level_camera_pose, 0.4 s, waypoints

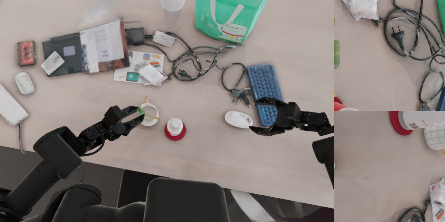R 328 1039 209, -76 61 22, 28 0 96, 96. L -102 986 198, 59 65 48, 63 0 -78, 27. Camera 1155, 0 98 21, 100 0 0
R582760302424561522528500596096 L475747299559565548563500422027

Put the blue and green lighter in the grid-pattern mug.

L477756300560564548562501422020
